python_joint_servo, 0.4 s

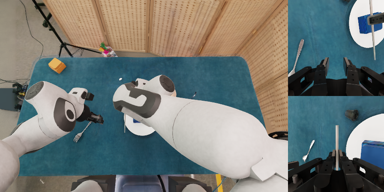R joints 17 11 18 -139 60 154 -67, 408 91 117, -3 51 -86, 5 -86 -51, 6. L joints -4 -16 8 -163 -26 139 -8, 338 221 137, -6 -33 -94, -19 -92 33, 31. Camera 176 0 869, 38 1 -93, 3 -100 1
right.servo_j([0.299, 0.198, 0.322, -2.419, 1.045, 2.694, -1.168])
right.gripper.move(0.006)
left.servo_j([-0.073, -0.271, 0.141, -2.837, -0.460, 2.432, -0.148])
left.gripper.move(0.031)

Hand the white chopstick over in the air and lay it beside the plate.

right.servo_j([0.238, -0.051, 0.218, -2.715, 0.572, 2.697, -0.896])
right.gripper.move(0.000)
left.servo_j([0.050, -0.048, 0.137, -2.896, -0.003, 2.843, -0.030])
